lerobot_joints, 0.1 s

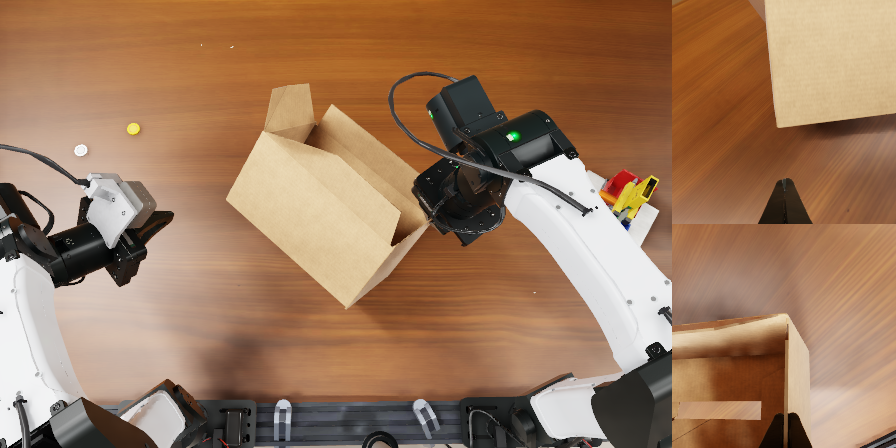R joints 24 91 80 -73 -8 77, 267 -103 168, 3 17 -98, -80 -58 -13, 3. L joints 35 75 54 -63 57 82, 261 257 191, 52 -66 -54, -78 -62 1, 0. Camera 29 37 896, 30 -1 -95, -1 -100 0
{"right_j1.pos": 24.0, "right_j2.pos": 91.2, "right_j3.pos": 80.3, "right_j4.pos": -72.6, "right_j5.pos": -7.7, "right_j6.pos": 77.3, "right_grip.pos": 3, "left_j1.pos": 35.0, "left_j2.pos": 74.7, "left_j3.pos": 53.8, "left_j4.pos": -62.6, "left_j5.pos": 56.9, "left_j6.pos": 81.5, "left_grip.pos": 0}

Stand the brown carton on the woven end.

{"right_j1.pos": 28.7, "right_j2.pos": 86.0, "right_j3.pos": 77.9, "right_j4.pos": -68.6, "right_j5.pos": 7.1, "right_j6.pos": 71.9, "right_grip.pos": 0, "left_j1.pos": 35.0, "left_j2.pos": 74.7, "left_j3.pos": 53.8, "left_j4.pos": -62.6, "left_j5.pos": 56.9, "left_j6.pos": 81.5, "left_grip.pos": 0}
